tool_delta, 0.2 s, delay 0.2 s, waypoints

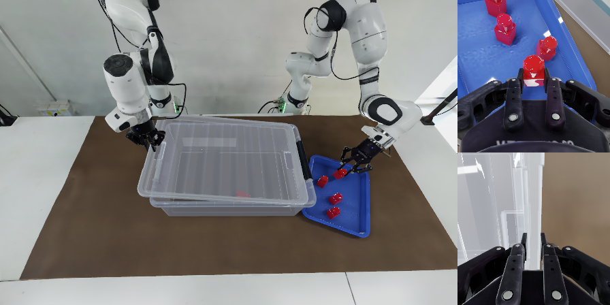R -271 647 501, -1 100 1, -100 -1 1, 21. L 521 786 502, -54 78 -32, -69 -20 69, 31. Camera 864, 2 80 60, 100 -3 0

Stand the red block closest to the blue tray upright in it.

R513493516502503500479 L503489527507513526469
